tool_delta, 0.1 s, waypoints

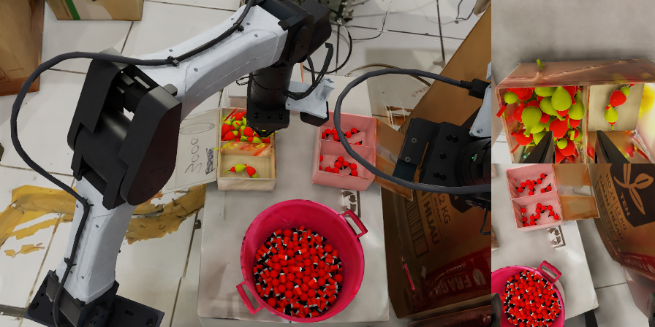R 251 415 198, 13 91 40, 94 1 -33, 98. L 57 613 380, 0 100 1, -3 1 -100, 28. Camera 713, 3 90 44, 100 -4 0

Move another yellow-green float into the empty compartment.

R500500500 L504486498499499498499
